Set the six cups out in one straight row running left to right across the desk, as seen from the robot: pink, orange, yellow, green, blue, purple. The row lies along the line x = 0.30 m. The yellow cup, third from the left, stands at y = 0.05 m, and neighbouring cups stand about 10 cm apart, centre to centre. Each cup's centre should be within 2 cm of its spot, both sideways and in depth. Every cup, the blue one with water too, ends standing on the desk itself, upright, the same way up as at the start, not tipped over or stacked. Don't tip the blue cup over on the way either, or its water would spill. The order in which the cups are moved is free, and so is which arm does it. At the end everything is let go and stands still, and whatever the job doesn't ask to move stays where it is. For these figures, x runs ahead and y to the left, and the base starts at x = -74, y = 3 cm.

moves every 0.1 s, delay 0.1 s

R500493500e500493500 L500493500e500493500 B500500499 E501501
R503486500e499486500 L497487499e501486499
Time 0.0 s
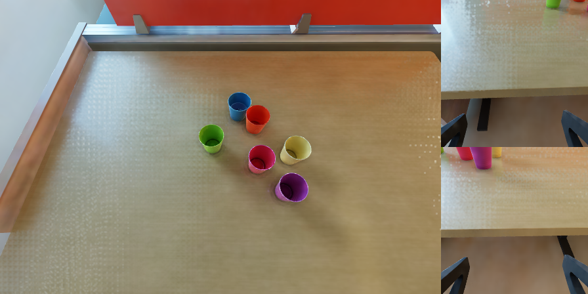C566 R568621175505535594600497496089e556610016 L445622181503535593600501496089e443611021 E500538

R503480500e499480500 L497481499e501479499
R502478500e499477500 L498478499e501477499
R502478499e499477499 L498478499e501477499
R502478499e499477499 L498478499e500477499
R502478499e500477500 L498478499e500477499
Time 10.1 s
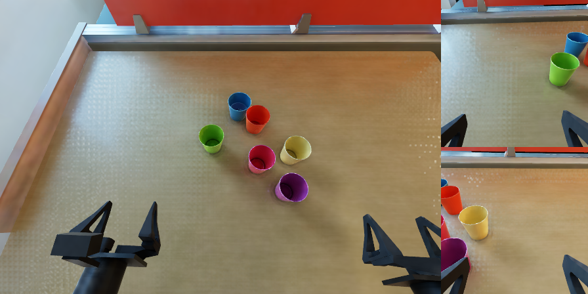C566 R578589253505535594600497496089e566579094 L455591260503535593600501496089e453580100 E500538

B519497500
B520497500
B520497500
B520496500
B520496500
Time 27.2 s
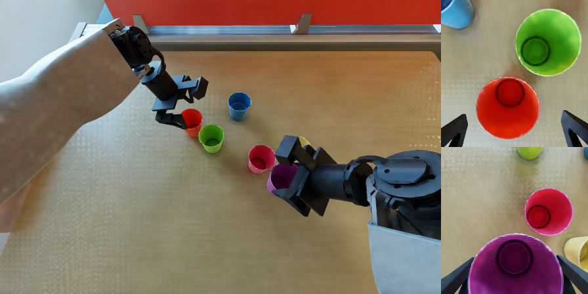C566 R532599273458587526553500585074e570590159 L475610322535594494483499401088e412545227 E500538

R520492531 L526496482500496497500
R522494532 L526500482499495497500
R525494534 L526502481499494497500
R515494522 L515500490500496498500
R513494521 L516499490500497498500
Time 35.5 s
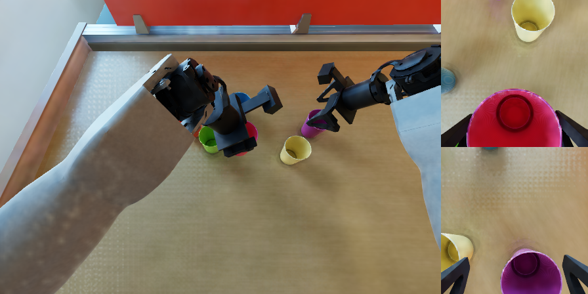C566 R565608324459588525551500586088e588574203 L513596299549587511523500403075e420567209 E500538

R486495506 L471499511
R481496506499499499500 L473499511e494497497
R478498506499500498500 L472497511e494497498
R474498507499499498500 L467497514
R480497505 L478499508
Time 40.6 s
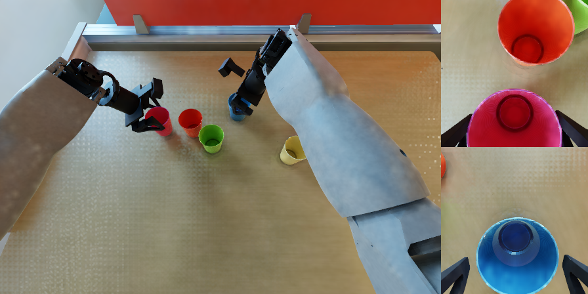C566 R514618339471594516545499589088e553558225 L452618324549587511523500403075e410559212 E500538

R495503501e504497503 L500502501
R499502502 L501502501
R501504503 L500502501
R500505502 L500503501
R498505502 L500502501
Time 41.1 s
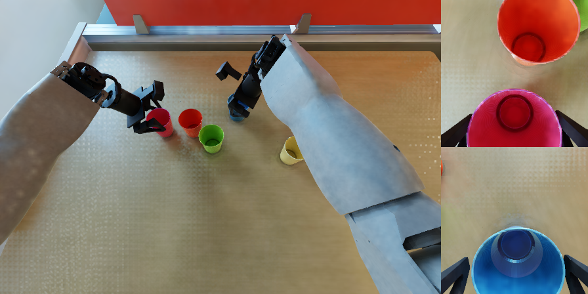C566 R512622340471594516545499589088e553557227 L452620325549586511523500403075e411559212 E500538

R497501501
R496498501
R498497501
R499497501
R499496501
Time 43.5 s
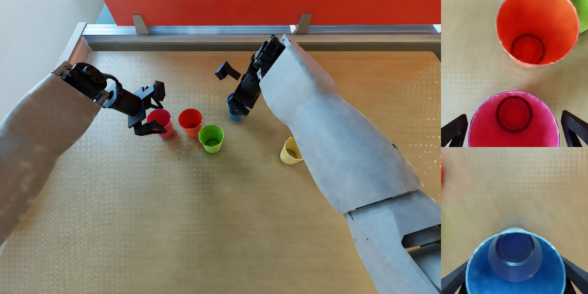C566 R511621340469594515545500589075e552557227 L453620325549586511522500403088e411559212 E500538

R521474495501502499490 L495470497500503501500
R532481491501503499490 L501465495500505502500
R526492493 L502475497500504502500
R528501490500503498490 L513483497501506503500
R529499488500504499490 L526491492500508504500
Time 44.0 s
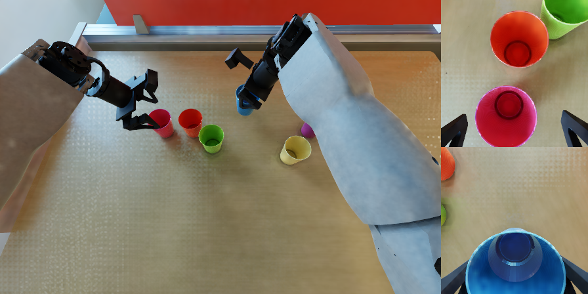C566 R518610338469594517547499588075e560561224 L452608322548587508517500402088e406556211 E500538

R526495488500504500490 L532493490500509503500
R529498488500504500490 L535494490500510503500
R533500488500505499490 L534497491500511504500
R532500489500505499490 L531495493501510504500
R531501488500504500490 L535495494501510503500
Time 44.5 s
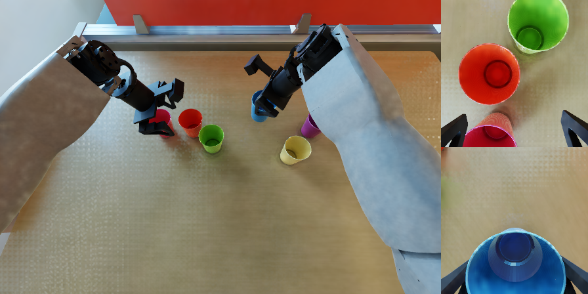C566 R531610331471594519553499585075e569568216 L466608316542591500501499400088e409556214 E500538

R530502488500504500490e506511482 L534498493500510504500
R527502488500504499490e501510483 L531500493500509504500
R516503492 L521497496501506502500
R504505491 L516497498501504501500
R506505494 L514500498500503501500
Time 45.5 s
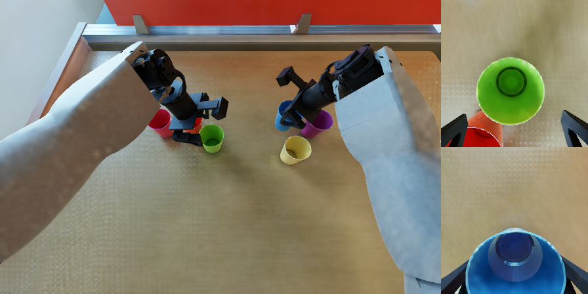C566 R549614325474594522561498580075e572574206 L486612309535594492482499402088e415556219 E500538

R504502497e492501496 L507498500
R504501498e491501496 L508499499
R501501498 L506499499500501500500
R497499498 L502499500e498495504
R498498499 Le497494503
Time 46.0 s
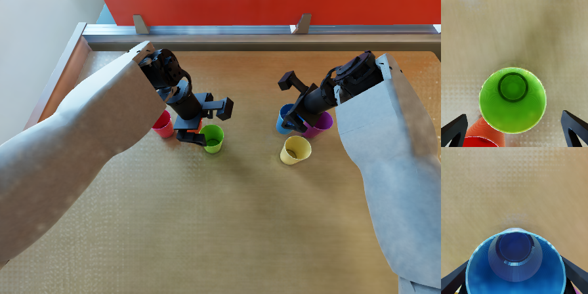C566 R550616324473594521560499580075e569575205 L489612309534594492480499402088e417557219 E500538

R499497500 L499496502
R499497500 L497496502
R500497500 L497496502
R500498500 L498497501
L499498501
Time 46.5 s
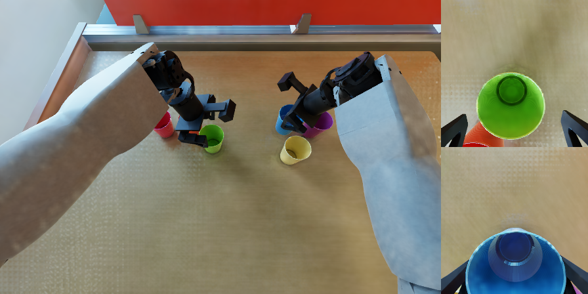C566 R550616323473594521560499580075e569576204 L490612309534594492479499402088e417556220 E500538

hold
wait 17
R499503500 L500506500
R499508500500501500490 L500513500
R500510501 L502517499
R498510499 L504515498500501501500
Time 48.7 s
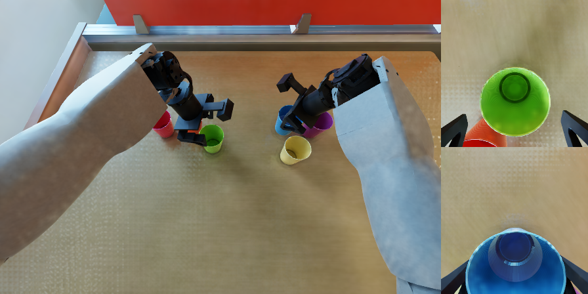C566 R550617323473594521560499580075e569576204 L489613310534594493480500402088e417556220 E500538

R499508499 L506513497
R500507499e491499498 L505511496
R500505499e491499499 L503508497
R498504499 L502508497
R498505499 L503509498
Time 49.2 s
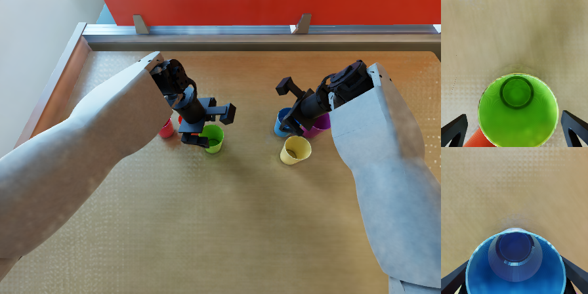C566 R550621324473594521561499580075e566576204 L491617310533594493480500402088e419557220 E500538

R499506499 L504510497
R499505499 L504510496
R499502499 L502506496
L501504497
L500502498
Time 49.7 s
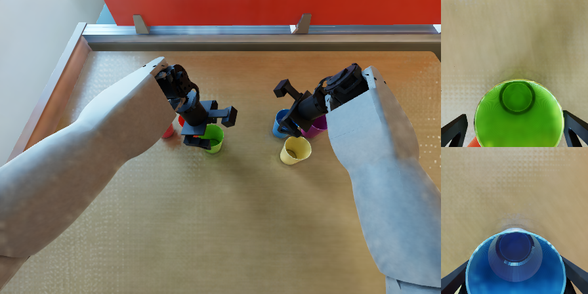C566 R549623324473594521560499580075e566576204 L492620310533594493480500402088e420558220 E500538

L500502498
L500502498
L500502498
L500502498
L501501498
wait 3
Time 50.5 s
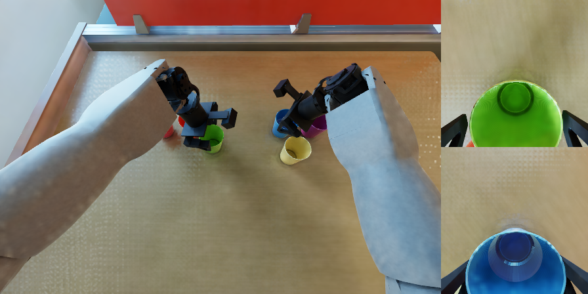C566 R549623324473594521560499580075e565576204 L492621310533594493479500402088e420558220 E500538

hold
R500499500500501500516 L500499500500500500475
R500499500500501500516 L500499500500500500475
R500499500500500500513 L500499500500500500486
L500499500500500500489
L500499500500500500489
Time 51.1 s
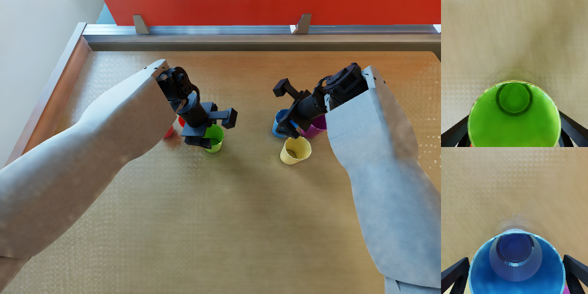C566 R549622324473594522560499580088e565576204 L492621310533594493479500402075e420558220 E500538

L500499500500500500489
hold
R501494499 L500491500
R502489498 L500484500
R503482498 L504475503
R505478498 L510467506
R509474496501500500500 L520471513
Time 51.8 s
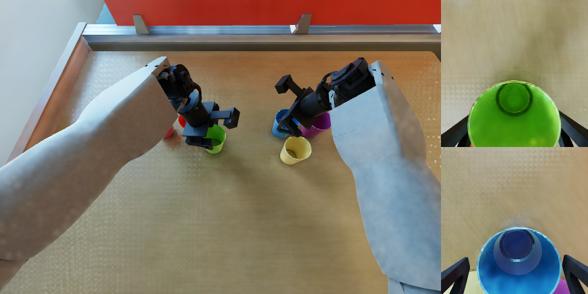C566 R549618323472594521561500580088e566576204 L493618308533594491479498402075e421558220 E500538

R509471493501499501500 L529476518
R509478493501499501500 L529483515
R515487485502498501500 L530490513
R520492475503497503500 L530495514
R520496472502497503500 L526497513
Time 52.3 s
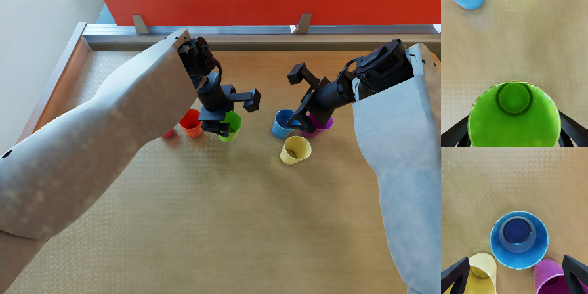C566 R552606319469592524558499581088e571577201 L505610314533594493479500402075e429555227 E500538

R524502471502498503500 L529495514
R521502472502498504500 L529495515
R518502473502498504500 L529495515
R511504482 L519496508
R509504486500498501500 L512499506
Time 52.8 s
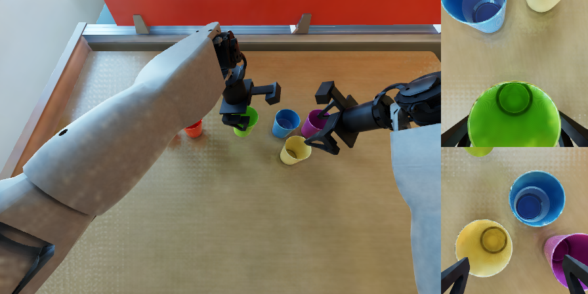C566 R561607306462589526555499583088e577583188 L517611319533594492479499402075e441554232 E500538

R508503487 L508503506
R508501488501499501500e516501486 L507504507
R509502490e518501487 L507503505
R512505490501500500500 L509500504
R508503492 L508499504
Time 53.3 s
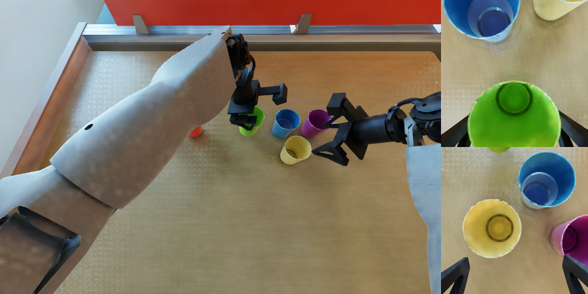C566 R565608301460588526554500584088e582584182 L522614321533594492480499402075e446553234 E500538

R502502492 L506499505
R502501493500499501500e512499493 L505499504
R503501493e515498493 L505499504
R507501495 L504498503
R506501497 L502497503
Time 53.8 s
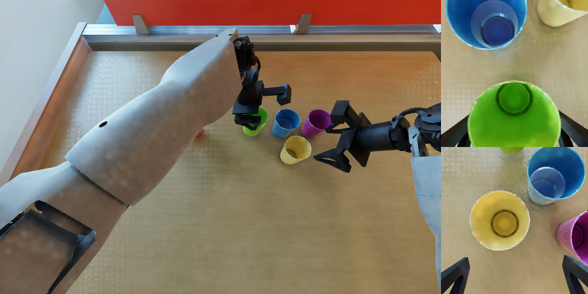C566 R566609298458587526553500585088e586585178 L524615322533594492479499402075e450553235 E500538

L500496502
L499496502
L499496502
L499496502
L500496502
L499497501
L500498500
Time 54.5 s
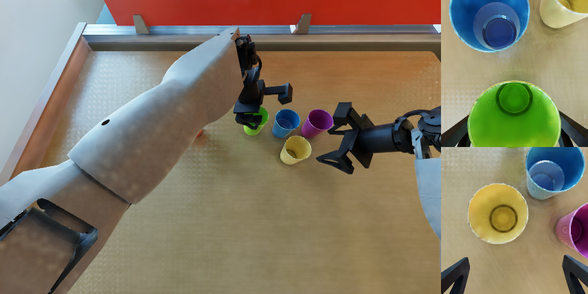C566 R567609297458587526553500585088e587585177 L525615323533594492479499402075e450553235 E500538

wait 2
L500504500
L500509500
L499512499
L501510498
L502508498
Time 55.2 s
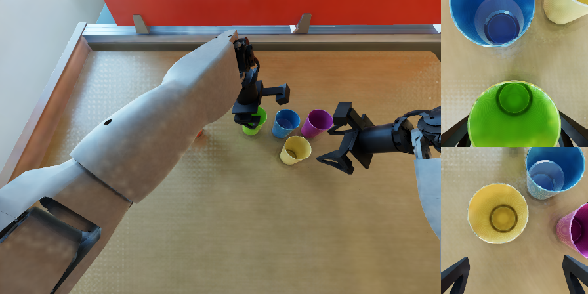C566 R567609297458587526553500585088e587585177 L524617324533594493479500402075e451553235 E500538

L502509498
L501509498
L501509498
L501507498
L501505498
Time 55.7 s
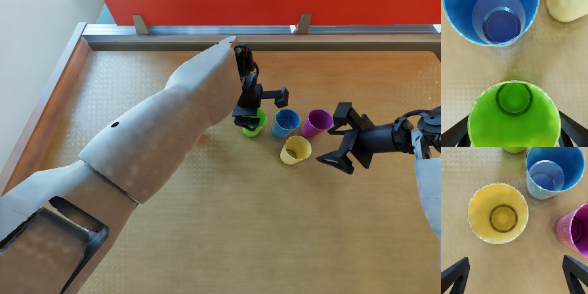C566 R567609297458587526553500585088e587585177 L524620324533594493479500402075e452553235 E500538

L501503498
L501501498
L500501498
L500501498
L500501499
L500501498
hold
L500501499500499500515
L500501499499499500515
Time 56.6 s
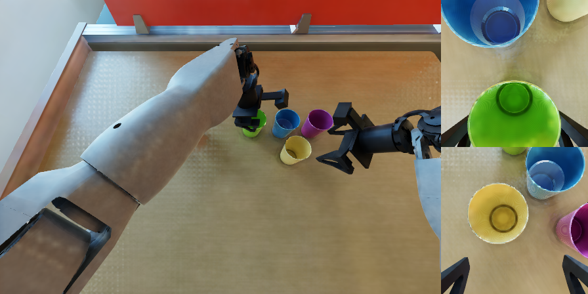C566 R567609297458587526553500585088e587585177 L525621324533594493479501402076e453553235 E500538

L499501499499499500512
L500497501
L501495502
L500495502
L500496501
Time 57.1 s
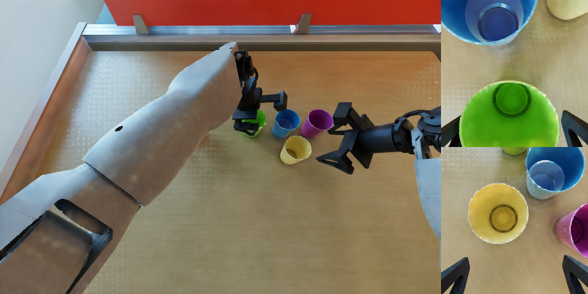C566 R567609297458587526553500585088e587585177 L524623323533594493480500402089e453554234 E500538

R499499501 L499492501
R498499501 L498487501
R496499500 L497479501
R495499501 L494474502
R494500501e505498500 L488468498
R493500500e506498500 L484465493
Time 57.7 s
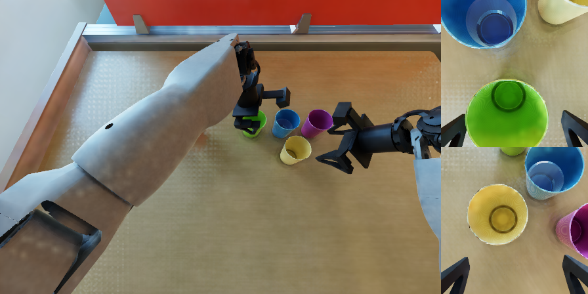C566 R566609298459587527554499584088e587585177 L524616322532594492480498402089e449553234 E500538

R495500499 L486475493
R499499501 L481486487
R499499501 L478490477
R497499501501499500500 L476491468
R496499501 L472495469
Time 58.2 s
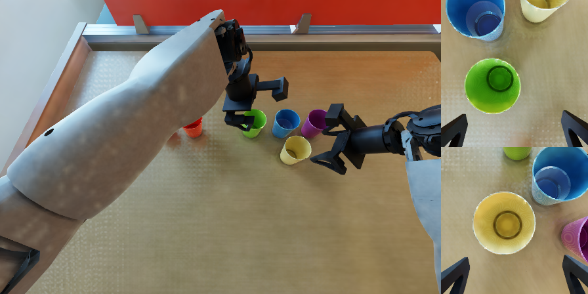C566 R564610297458587527553500585088e587585177 L517604316533594493479500402089e436554231 E500538

R496500501 L472495470
R496500500 L473494470
R495499500 L475494469
R494500500e502498501 L475496468e461495479
R494500500e502498501 L474496468e461493479
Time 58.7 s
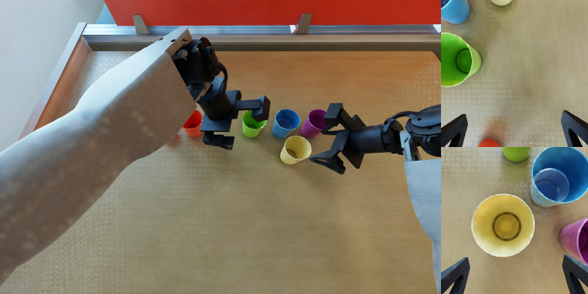C566 R563610298458587527553499585088e587585177 L505602301533594493480500402089e419556221 E500538

R495500500 L471497470
R497499501 L472497470
R497499501 L474498468
R496500501 L475500468
R496500501 L475500469
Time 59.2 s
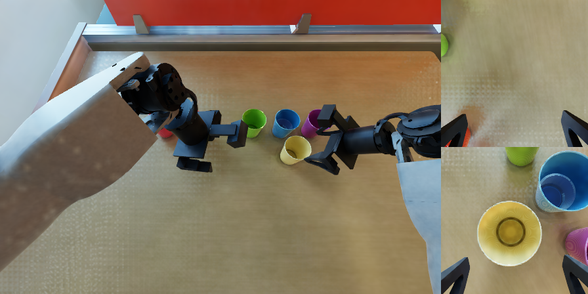C566 R560611297458587527553499585088e587585177 L493600287533594492479499402089e403554211 E500538

R496499501 L476501471
R496499501 L483501479
R497499501 L486502484
R497499501 L489502486
R497500500 L490501484
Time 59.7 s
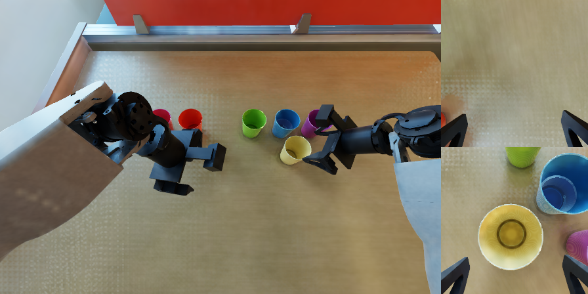C566 R559611298458587527553499585088e586585177 L484601278532594493480499402089e393552202 E500538

R497500500 L490502486
R498499501 L491501490
R498499501 L494500493
R498499501 L495500493
R498499500 L495500493
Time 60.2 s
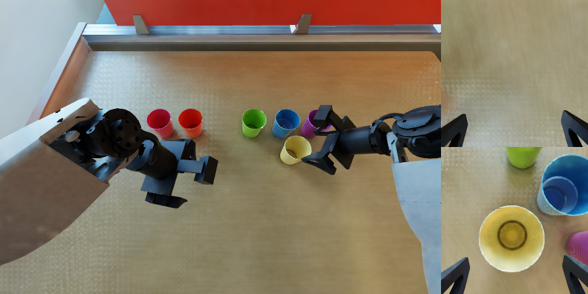C566 R558611298458587527553499585088e586585177 L480602272533594492480499402089e388551197 E500538

R498499500 L495500493
L495500494
L497499496
L499498498
L500497499
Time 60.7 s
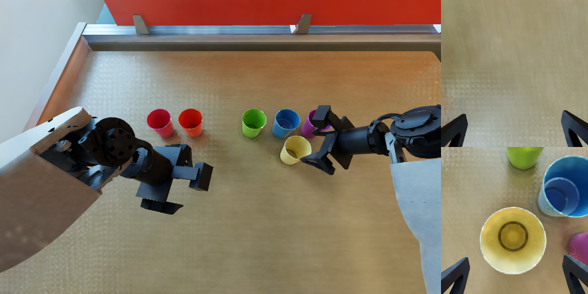C566 R558612298458587527553499585088e585585177 L478603269532594492480499402089e386550194 E500538

L500497500
L500498500
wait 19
R495505502
R490511503
R490509501
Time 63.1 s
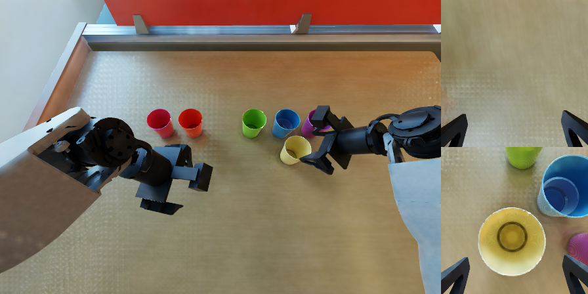C566 R558612298458587527553499585088e585585177 L478603269533594492480499402089e386550194 E500538

R491507501
R495508503
R495509504
R495507503
R495502503
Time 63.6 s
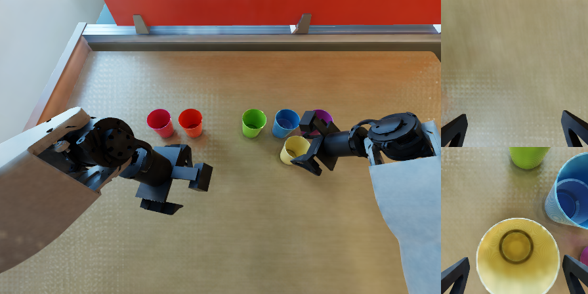C566 R554618299458587527553499585088e582586177 L478603269533594492480499402089e386550194 E500538

R496502502
R497503503e490499502
R497504503e488499502
R493504502
R496502502
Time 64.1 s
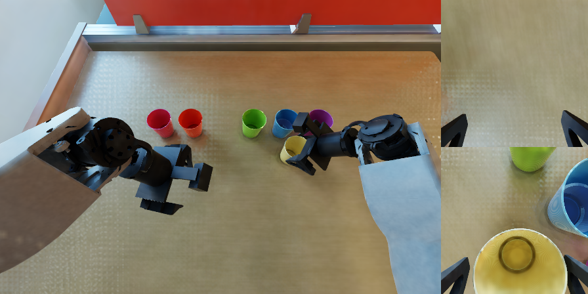C566 R552621300459587527553499585088e578586178 L478603269533594492480499402089e386550194 E500538

hold
R502497502
R502497502
R502497501
R501498501
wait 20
R500498500500500500475
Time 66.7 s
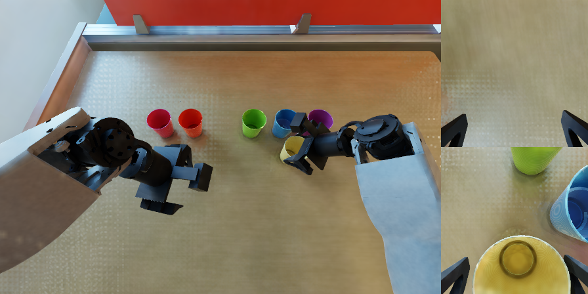C566 R550622300458587527552499585088e577586178 L478603269533594492480499402089e386550194 E500538

R500498500500500501475
R500498500500500501485
R500499500499500500490
R499499499499500500490
R500498500500500500490
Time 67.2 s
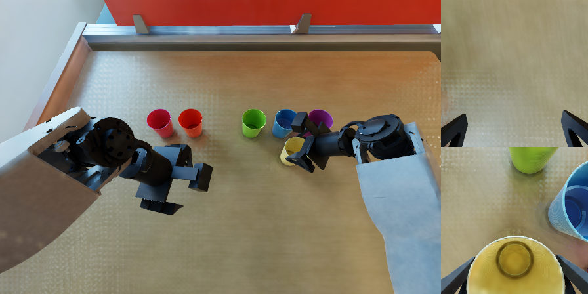C566 R551622300458587527553499585074e577586178 L478603269533594492480499402089e386550194 E500538

R499489500
R500481500
R501466501
R502455502501499500490
R492448507501498500490
R484447511501497499490
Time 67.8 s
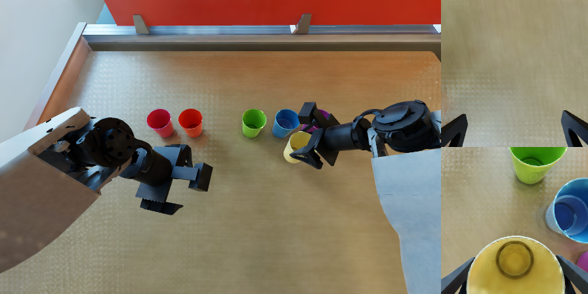C566 R550610300457587525552501585074e579585181 L478603269533594492480499402089e386550194 E500538

R473462515502497499490
R468476517502497500490
R466488515
R464494513500498500490
R463496514500497500490
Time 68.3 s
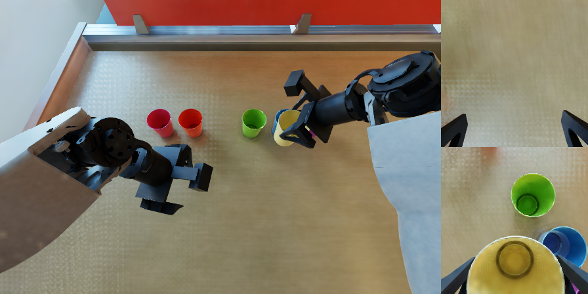C566 R538597306457587524548499588074e577581192 L478603269533594492480499402089e386550194 E500538

R463497516
R463495517501497500490
R463495516500497500490
R463496515500497501490
R463496516501498501490
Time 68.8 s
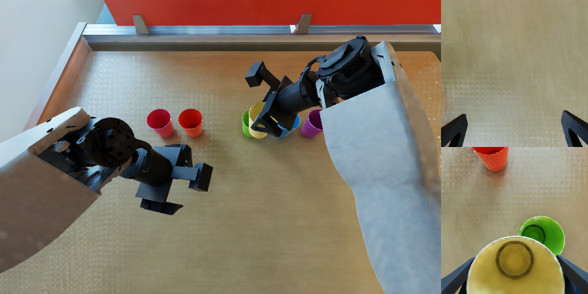C566 R521597314456587522544500590074e567578200 L478603269533594492480499402089e386550194 E500538

R462497515500497500490
R461498514500497500490
R465506514501497500490
R469515512
R473520509499498500490
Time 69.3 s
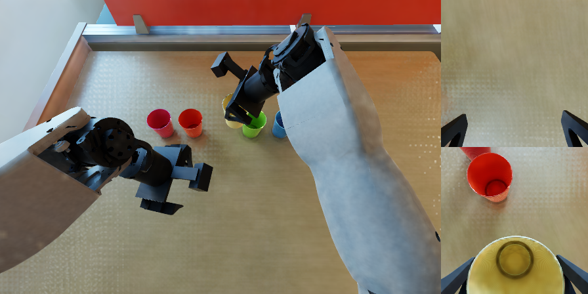C566 R505599322455587521540498591074e556573207 L478603269533594492480499402089e386550194 E500538

R482512505e495492508
R490512502e502496505
R498511503501499500490
R504515504
R502515501
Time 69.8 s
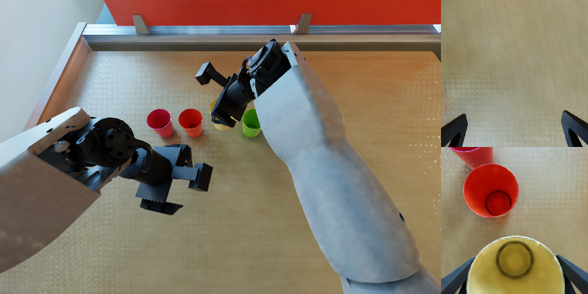C566 R497607324454587520538499593074e552571210 L478603269533594492480499402089e386550194 E500538

R499511500
R499508500e506498503
R497507499e508498504
R500508499499499500490
R503507502
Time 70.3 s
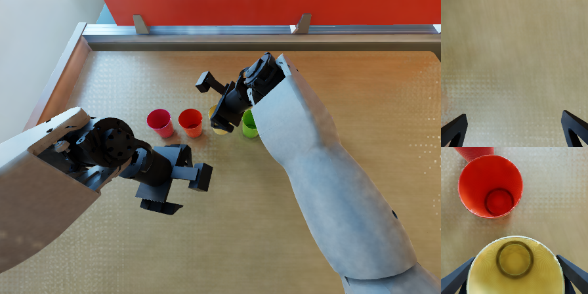C566 R496613323453586519537500593074e553571210 L478603269533594492480499402089e386550194 E500538

R503504503
R500501502
hold
R500498501
R501497501
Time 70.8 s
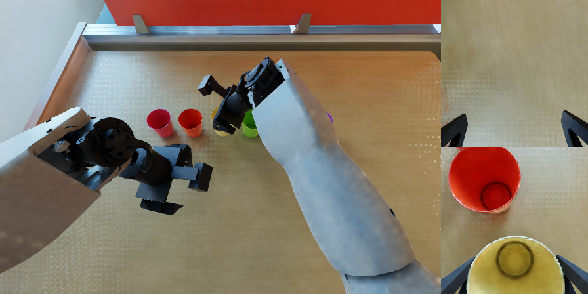C566 R497616324454587518537500593074e554571210 L478603269533594492480499402089e386550194 E500538

R500497502
R500498501
R500497501
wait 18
R500505500
R499510500
R500508500
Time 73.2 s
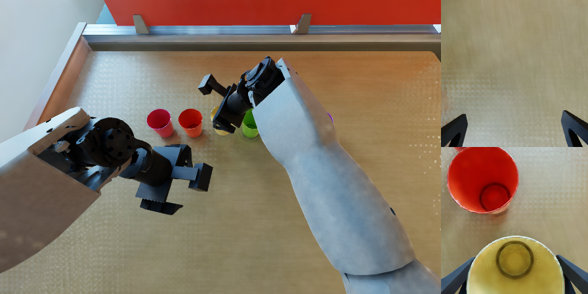C566 R497615324454587519537500593074e554571210 L478603269533594492480499402089e386550194 E500538

R499506500500499499490
R498505500e507498503
R499507500e508498503
R501505501
R505505504
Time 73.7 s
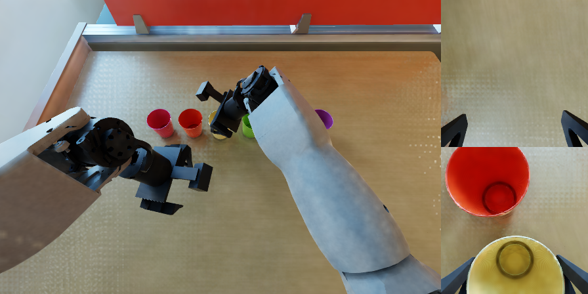C566 R495620323453587517536500593074e555571211 L478603269533594492480499402089e386550194 E500538

R504505503
R502504502
R501502502
R501502501e506499501
R502501501e506499501
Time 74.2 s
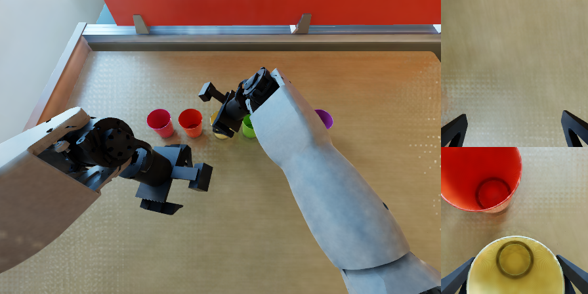C566 R496622324453587519536500593074e555570211 L478603269533594492480499402089e386550194 E500538

R504501500
R503501500
R503501500
R502501500
R502501500
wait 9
R500499500501500500517
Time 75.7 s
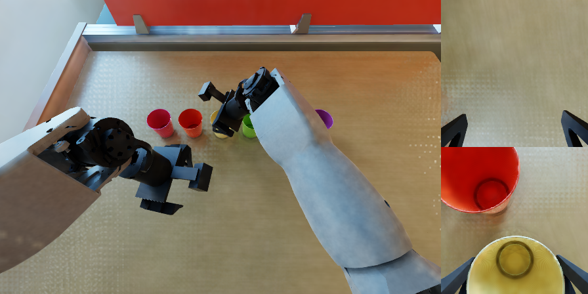C566 R496622325454587519536499593074e556570212 L478603269533594492480499402089e386550194 E500538

R500499500501500500517
R500499500500500500513
R497497499
R496496500
R497496500
